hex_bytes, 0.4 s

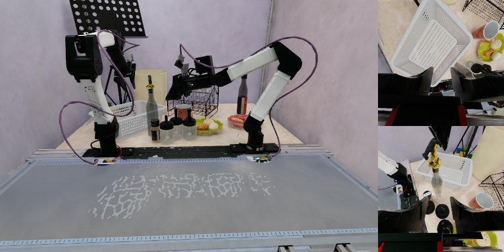R -84 219 965, -91 21 35, 36 0 93, 60. L -298 195 1068, 17 83 53, 98 -16 -7, 46. Camera 429, 0 36 93, 100 1 0

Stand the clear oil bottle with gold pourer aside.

8077DE88381C8067F84E28008008008008008007A4
